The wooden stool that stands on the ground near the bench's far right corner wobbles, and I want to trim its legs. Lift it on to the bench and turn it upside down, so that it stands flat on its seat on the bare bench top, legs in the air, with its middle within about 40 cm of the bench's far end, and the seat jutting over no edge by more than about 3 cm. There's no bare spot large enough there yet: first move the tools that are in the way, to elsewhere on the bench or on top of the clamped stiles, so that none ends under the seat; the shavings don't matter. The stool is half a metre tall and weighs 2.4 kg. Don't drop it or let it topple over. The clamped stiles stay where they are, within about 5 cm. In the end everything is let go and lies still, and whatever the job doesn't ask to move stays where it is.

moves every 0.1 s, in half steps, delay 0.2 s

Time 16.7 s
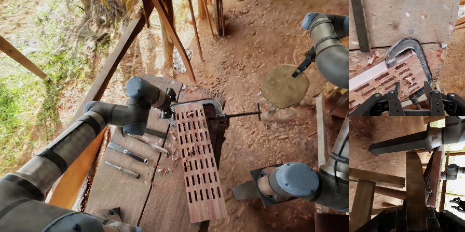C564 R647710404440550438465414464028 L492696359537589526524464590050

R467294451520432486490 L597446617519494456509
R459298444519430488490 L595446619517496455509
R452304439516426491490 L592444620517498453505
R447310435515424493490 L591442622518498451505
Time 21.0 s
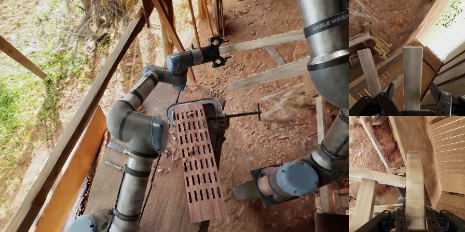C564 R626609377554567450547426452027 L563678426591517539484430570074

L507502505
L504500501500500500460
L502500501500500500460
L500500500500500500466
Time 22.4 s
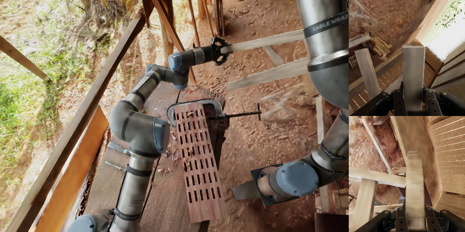C564 R624611379553570451550428451028 L560678428590519540485429568033

R459548523514490525490 L391460534514492525490
R451560529516490532490 L369450536517490530490
R441570533519488535490 L353442539519488535490
R433580537521486540490 L339434536519486539490
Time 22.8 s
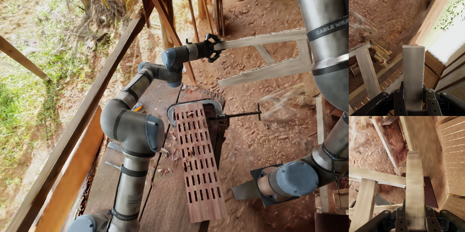C564 R621616381548576456557435450028 L550675432587525543489425565033

R425586540523486543490 L329426534523486543490
R416592543521484546490 L325420529522484544490
R410596546520484548490 L323416523523484547490
R402600546522482551490 L324410515522484549490
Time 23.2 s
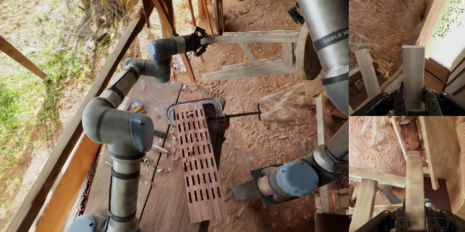C564 R612626386537586465569450448027 L531668436579535550499419558033

R395604546522482551490 L323408511522484551490
R386610549523482553490 L326402503521484553490
R377612550523482553490 L327400500520484555490
R368616551522482555490 L332398493520484555490
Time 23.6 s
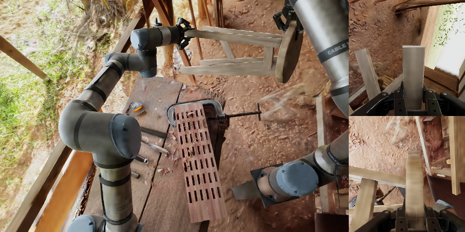C564 R599640392518595476582472450027 L507657439565547560514415550033

R360616550521482557490 L336396488520484555490
R353616550520482556490 L346398483520484555490
R350614548520482556490 L354400480520484555490
R345612544518484556490 L365404477518486554490
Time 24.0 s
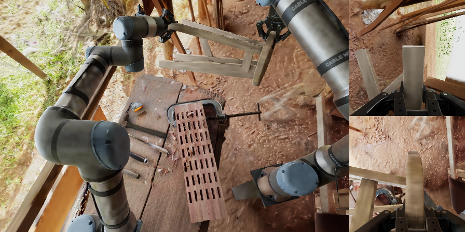C564 R585653397499599484589493454027 L489647439551554567529416546033

R341610543518484556490 L374406477518486554490
R337606542516484553490 L384412474516488553490
R335604541516484553490 L391418472515488551490
R332600538515486551490 L400424471515488551490
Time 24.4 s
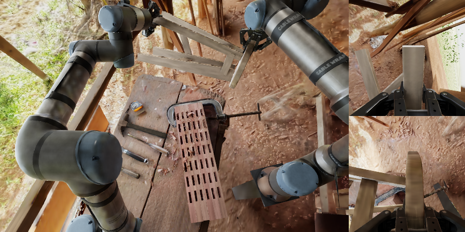C564 R565669403476597491590519461027 L471636436531558575546422542033

R331598535515486551490 L406428471514488548490
R328594532513486550490 L413432470514488548490
R326592531513488550490 L418436469512490547490
R323588528512488549490 L424442469513490545490
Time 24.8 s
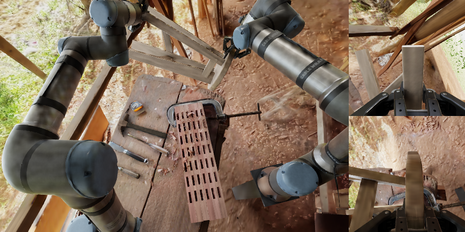C564 R548680408459591494587537467027 L460629434516559579558429541033

R322584525512488547490 L428446469511492545490
R321580523512490547490 L435452469511492545490
R320578520512490547490 L438454471511492545490
R318574519510490547490 L443460470512492543490
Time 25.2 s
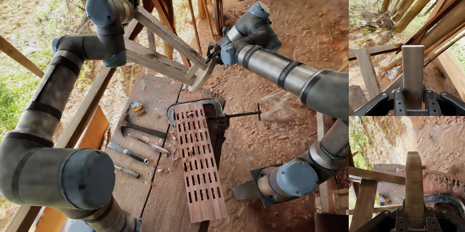C564 R525693412441580496578557474027 L448622430500557582570441540033

R317570517510490547490 L445464471512494543490
R317566515511490545490 L447470472510494542490
R316564512511490545490 L448474472511494540490
R322556513510492542490 L452478474509494540490
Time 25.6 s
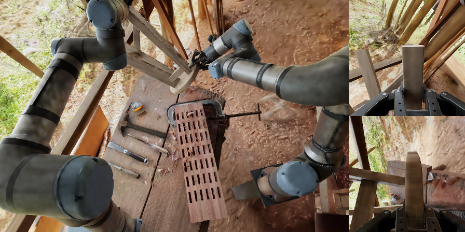C564 R503702414427568497567571479027 L441618427487552585578453541033

R328552508511492540490 L454484474509496538490
R344544506508492535490 L460488476507496533490
R357538504509494533490 L465490479506496530490
R377530503507494528490 L471492481505498526490
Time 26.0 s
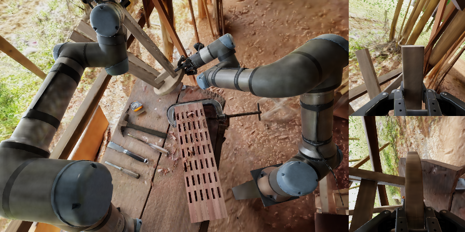C564 R483710416417556497556581483027 L434617424477546586584465541033

R394522503505494526490 L477494483505498521490
R416514501506496519490 L483494487504498517490
R434508499504496517490 L489496489504500512490
R451504499504498512490 L493496491503500510490
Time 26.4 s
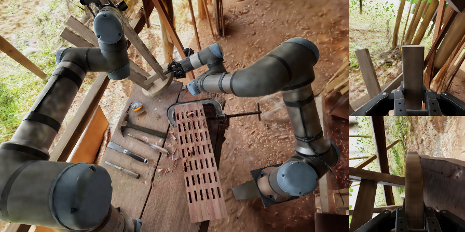C564 R472714417413549497549586485027 L431617422472542586586472542033

R462500499503498510490 L496496494502500507490
R473496498504498508490 L500494496
R481492499502498505490 L501494496
R487492500 L503494497
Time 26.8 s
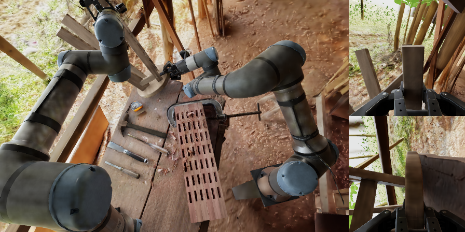C564 R466716417411545497545588486027 L430617421470540586587475542033

R490490498 L503494497
R493490497 L505496498
R494490498 L505496498
R494490498 L504496500
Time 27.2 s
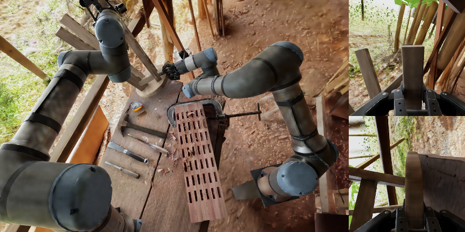C564 R465716417411545497545588486027 L429617421469540586587475542033

R494490498 L504496500
R494490498 L504496500
R494490498 L504496500
R494490498 L504496500
R494490498 L504496500
R494490498 L504496500
R494490498501498503539 L504496500
R494490498501498503539 L504496500
R494490498501498503539 L504496500
R494490498501498503539 L504496500
R513482499501498503535 L504494500
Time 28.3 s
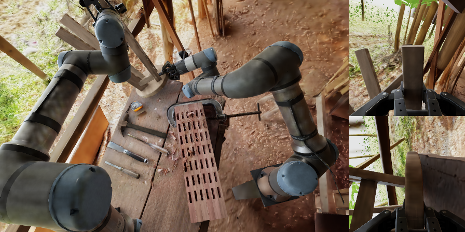C564 R465716417411545497545588487031 L429617421469540586587475542033

R534478500502500501518 L501486498
R566464501 L501484498
R593454503 L501484498
R618444504 L501484498
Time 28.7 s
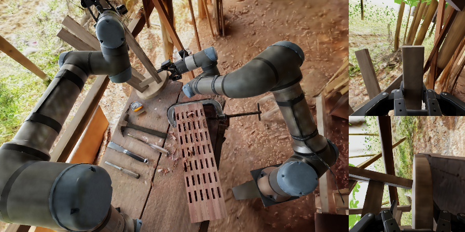C564 R468712417410544497544589488066 L430618421470541586587476542033

R635436504 L501484498
R630438501 L501484498
R617444501 L499486497
R584460499 L499488497
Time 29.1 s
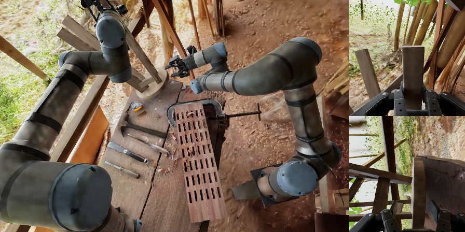C564 R483705418410544497544589488066 L430617421470541586587476542033

R554476499 L499494497
R530488499
R515494499
R507498498
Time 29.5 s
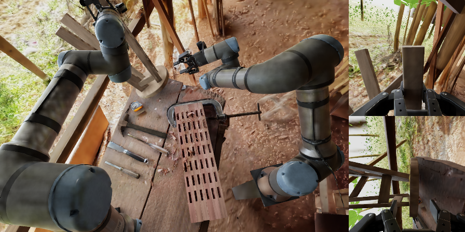C564 R491701418410544497544589488066 L430616421470540587587475542033

L499506502
R496502499 L499506502
R494502500 L499506502
R494502500 L499506502
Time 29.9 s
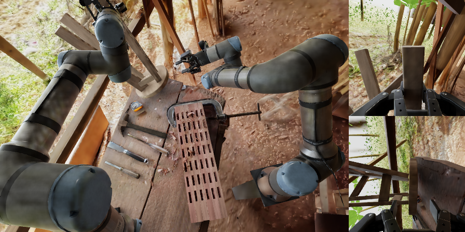C564 R492701418410544497544589488066 L430616421470540587587475542033

R496502500 L499504502
R496502500 L499504502
R497502501
hold
hold
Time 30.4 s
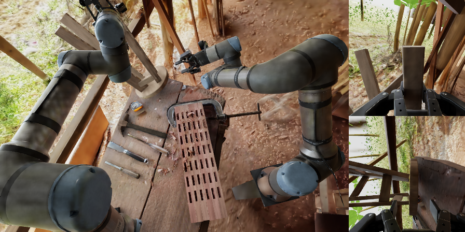C564 R492701417410544497544589488066 L430616421470540587587475542033

hold
hold
hold
hold
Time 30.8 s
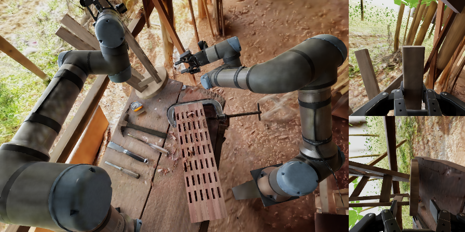C564 R492701418410544497544589488066 L430617421470540586587475542033

L498502493
L497506486
L504510484
L511508481503500503490
L527504480504500506490
L540502479505500508490
L560502476506500513490
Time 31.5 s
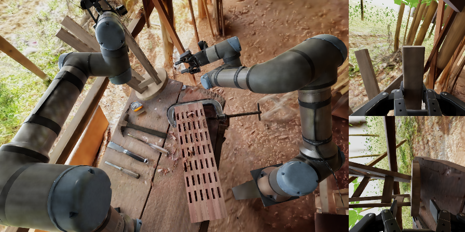C564 R492701418410544497544589488066 L431618420469540587588476542033

L575504470507500515490
L589508467508500520490
L599514464507500522490
L606516463508500524490
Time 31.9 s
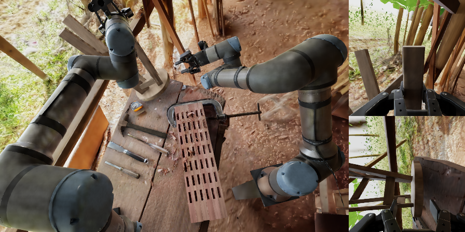C564 R492701418410544497544589488066 L438618417468536588589479541033

L608518461508500524490
L611522460508500524490
L611526460508500524490
L611530460508500524490
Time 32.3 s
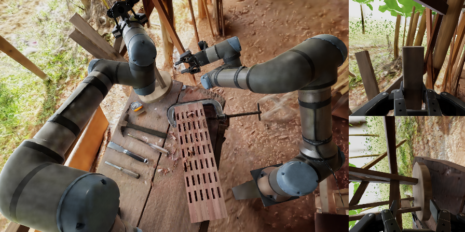C564 R492701418410544497544589488066 L450619413464529589590487541033

L611534460508500524490
L609536460508500524490
L608540461508500524490
L608542461506500524490
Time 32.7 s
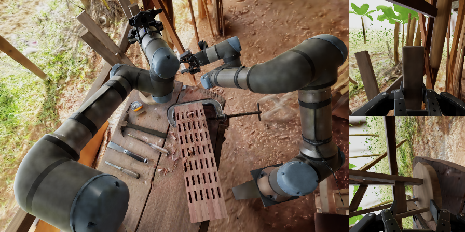C564 R492701418410544497544589488066 L463622408462522590591494540033

L608546461506500524490
L601546465506500524490
L595546467507500522490
L583542471506500519490
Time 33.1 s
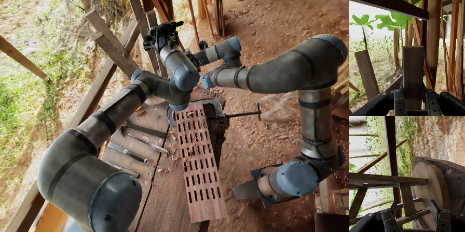C564 R492701418410544497544589488066 L477627403460514590591503540033

L574538474504500517490
L562534478503500514490
L552530481501500513490
L535524487501502509490
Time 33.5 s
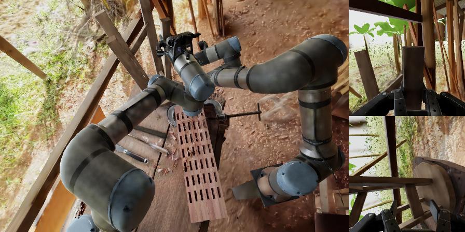C564 R492701418410544497544589488066 L485631400459510591591508541033

L522518491500502506490
L515512495
L510510497
L507508498
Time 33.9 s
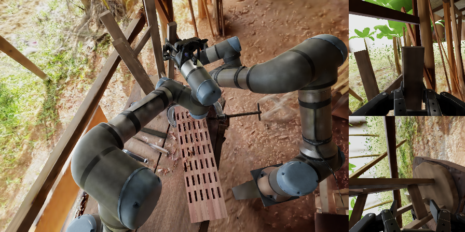C564 R492701418410544497544589488066 L489633399459507591591511541033

L504508500
L504506500
L503506499
L502506501
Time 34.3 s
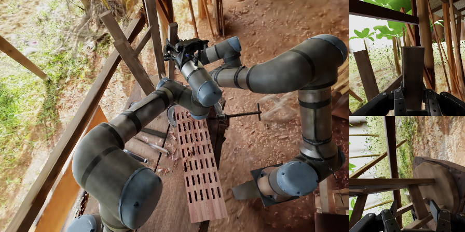C564 R492701418410544497544589488066 L489633399459507591591511540033

L500504500
hold
hold
hold
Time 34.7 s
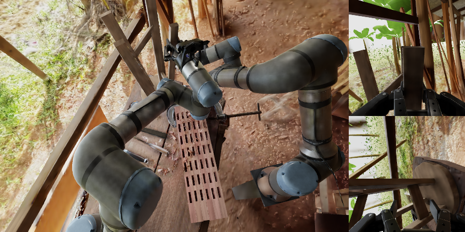C564 R492701418410544497544589488066 L490634399459507591591511540033

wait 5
L497502501500498500540
L497500501500498500540
L497500501500498500540
L497500501500498500540
L504496489500500500531
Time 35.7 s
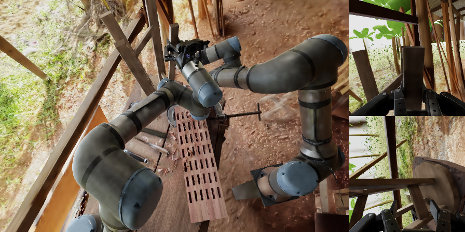C564 R492701418410544497544589488066 L490634399459508591591512540042

L510496474500500500518
L524494447
L534490421
L543488401
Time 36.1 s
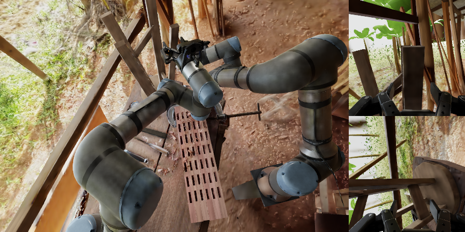C564 R492701418410544497544589488066 L491634396459508591591512540073

L548486390
L545488395
L541488407
L529490434
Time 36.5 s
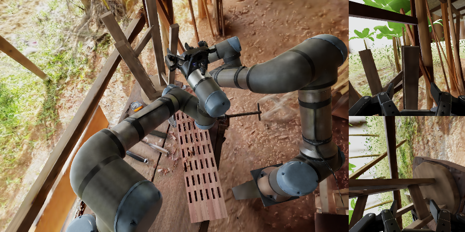C564 R492701418410544497544589488066 L496633386459508591591512540074

L519492456
L509494476
L503494486
L501496492
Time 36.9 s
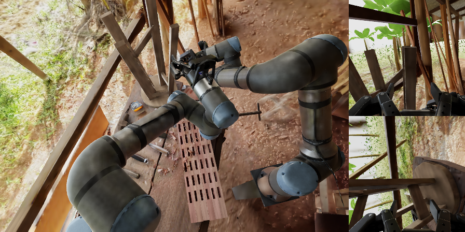C564 R492701418410544497544589488066 L500632378459508591591512540074

L500496496
L500496496
hold
hold
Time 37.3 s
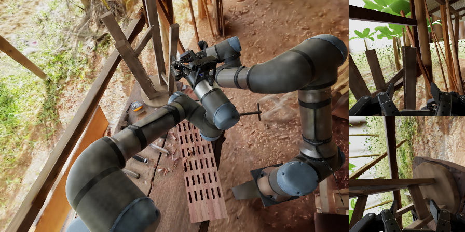C564 R492701418410544497544589488066 L500632377459508591591512540074

hold
hold
hold
hold
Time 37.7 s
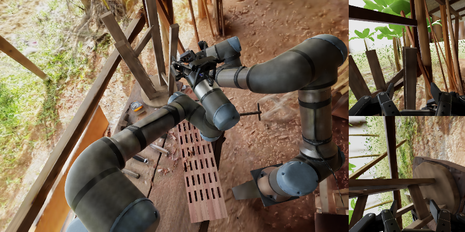C564 R492701418410544497544589488066 L500632377459508591591512540074

hold
hold
hold
hold
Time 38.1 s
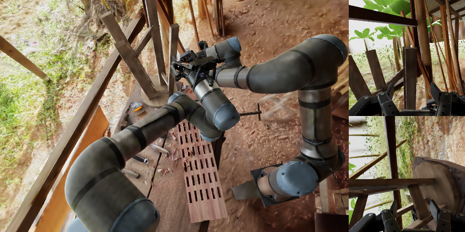C564 R492701418410544497544589488066 L500632377459508591591512540074

hold
hold
hold
hold
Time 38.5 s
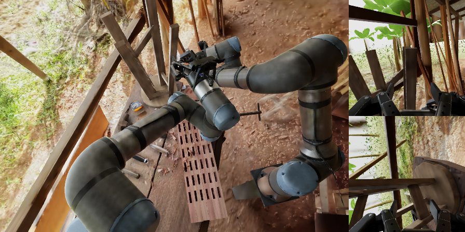C564 R492701418410544497544589488066 L500632377459508591591512540074

hold
hold
hold
hold
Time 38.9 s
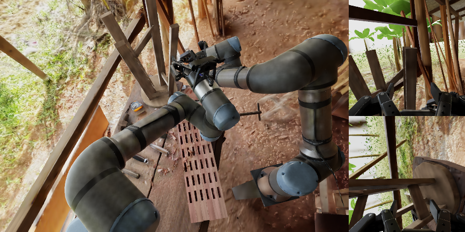C564 R492701418410544497544589488066 L500632377459508591591512540074

done
